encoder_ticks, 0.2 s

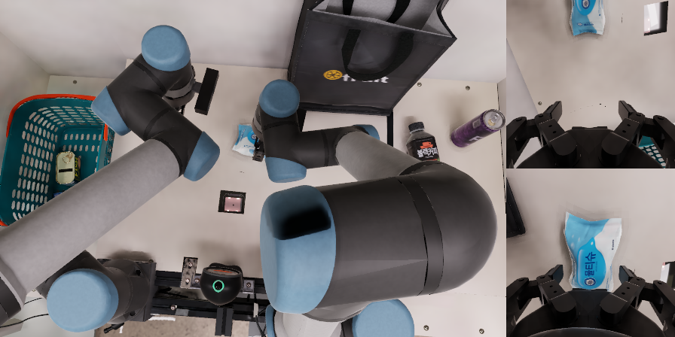R joints -169 -68 130 -154 -84 111, 413 -39 56, 2 11 -99, -99 16 0, 85. L joints -216 -88 122 -122 -85 64, 441 153 171, 2 8 -100, -98 18 -1, 85. Camera 112 -39 1019, 22 2 -98, 7 -100 0
127,1272,3527,297,1091,3305,85,-409,1045,3432,663,1077,2779,85

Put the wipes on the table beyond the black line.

127,1328,3534,235,1091,3309,85,-409,1045,3432,662,1077,2779,85
